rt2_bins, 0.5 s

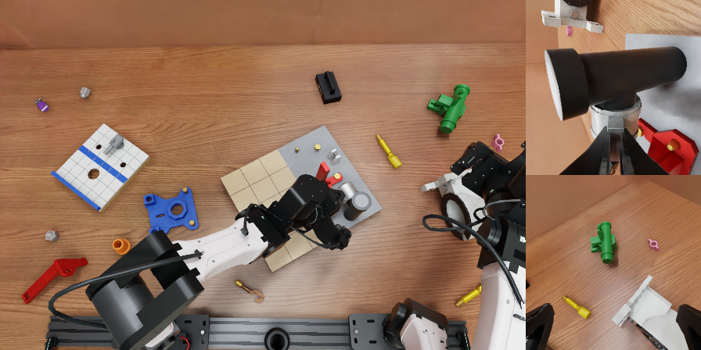R 286 -384 260, 74 -35 -58, -53 -83 -18, 94. L 271 -130 113, 42 -73 -54, -25 48 -84, 9. Camera 25 33 888, 36 0 -93, 0 -100 0

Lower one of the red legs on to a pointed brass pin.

0 128 128 128 128 128 128 0 136 133 128 129 126 134 255
